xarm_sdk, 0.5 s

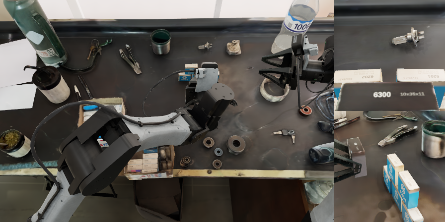R 453 -259 164, 30 94 -17, 95 -31 0, 48. L 451 -82 110, 97 -1 -25, 0 -100 1, 35. Camera -3 0 708, 49 3 -87, 2 -100 -3
right.set_servo_cartesian([453.2, -259.3, 164.3, -179.5, -80.1, 71.6])
right.set_gripper_position(415)
left.set_servo_cartesian([451.4, -81.7, 110.0, 177.9, -75.4, 1.7])
left.set_gripper_position(302)

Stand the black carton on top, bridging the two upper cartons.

right.set_gripper_position(413)
left.set_servo_cartesian([486.6, -81.3, 108.4, 178.3, -75.4, 1.4])
left.set_gripper_position(261)
